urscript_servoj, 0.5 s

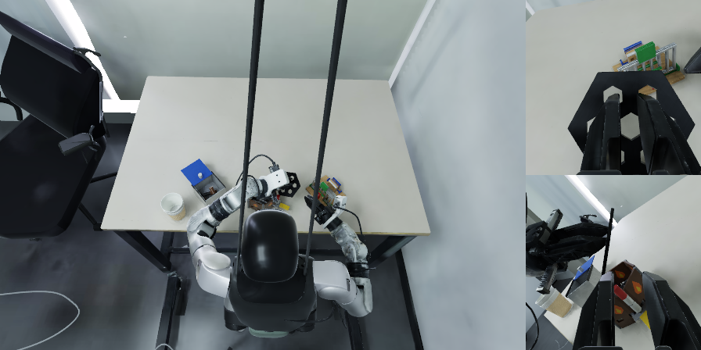R joints 4 -30 -11 -21 75 32 25, 282 -128 124, 77 64 3, 50 -56 -66, 18. L joints -61 33 -38 -10 -32 45 -24, 330 -71 152, 40 -82 -41, -91 -30 -29, 12. Camera -163 33 1019, 51 -1 -86, 1 -100 2
servoj([0.0740, -0.5310, -0.1952, -0.3601, 1.3083, 0.5580, 0.4278]) # right
rq_move(199) # right
servoj([-1.0718, 0.5792, -0.6603, -0.1758, -0.5644, 0.7815, -0.4142]) # left
rq_move(219) # left

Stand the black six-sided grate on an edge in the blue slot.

servoj([0.0718, -0.5369, -0.1819, -0.3941, 1.4009, 0.6323, 0.3803]) # right
servoj([-1.0239, 0.5599, -0.6460, -0.2132, -0.5428, 0.7451, -0.3330]) # left
rq_move(255) # left
